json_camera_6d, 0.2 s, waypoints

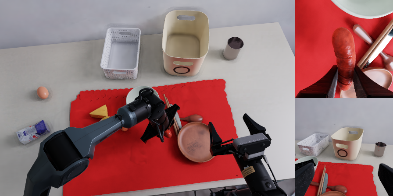R 232 72 700, -22 -77 60, 97 -20 10, 100. L 57 111 871, 21 42 89, 71 -68 16, 25. Camera 898, -2 -45 -89
{"right": {"position": [0.232, 0.072, 0.700], "rotation": [-0.039, -0.608, -0.793, 0.974, -0.199, 0.105], "gripper": 0.100}, "left": {"position": [0.057, 0.111, 0.871], "rotation": [-0.671, -0.598, 0.438, 0.712, -0.685, 0.155], "gripper": 0.025}}

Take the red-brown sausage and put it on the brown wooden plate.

{"right": {"position": [0.190, 0.048, 0.712], "rotation": [0.039, -0.805, -0.592, 0.938, -0.175, 0.300], "gripper": 0.100}, "left": {"position": [0.042, 0.083, 0.810], "rotation": [-0.474, -0.677, 0.563, 0.761, -0.636, -0.124], "gripper": 0.000}}
